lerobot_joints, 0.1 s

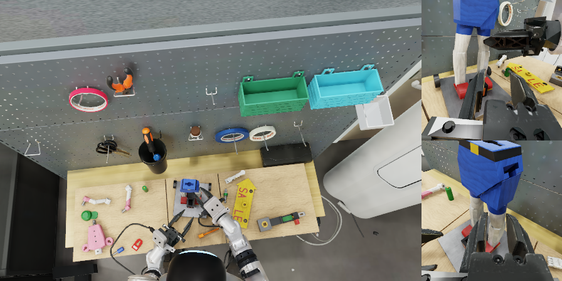R joints -14 -2 25 18 1 -4 18, 305 41 156, 69 69 -23, 71 -70 3, 23. L joints -2 6 -5 59 -16 -71 -41, 227 74 126, 83 -54 10, -54 -84 -1, 34. Camera 75 -10 1257, 36 2 -93, 8 -100 1
{"right_j1.pos": -14.0, "right_j2.pos": -2.2, "right_j3.pos": 24.6, "right_j4.pos": 17.8, "right_j5.pos": 0.5, "right_j6.pos": -4.3, "right_j7.pos": 17.7, "right_grip.pos": 28, "left_j1.pos": -2.1, "left_j2.pos": 6.4, "left_j3.pos": -5.4, "left_j4.pos": 58.7, "left_j5.pos": -15.5, "left_j6.pos": -71.4, "left_j7.pos": -41.3, "left_grip.pos": 41}

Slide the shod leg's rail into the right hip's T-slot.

{"right_j1.pos": -14.0, "right_j2.pos": -2.2, "right_j3.pos": 24.6, "right_j4.pos": 17.8, "right_j5.pos": 0.5, "right_j6.pos": -4.3, "right_j7.pos": 17.7, "right_grip.pos": 0, "left_j1.pos": -2.0, "left_j2.pos": 6.2, "left_j3.pos": -5.7, "left_j4.pos": 58.9, "left_j5.pos": -15.6, "left_j6.pos": -71.4, "left_j7.pos": -41.7, "left_grip.pos": 43}
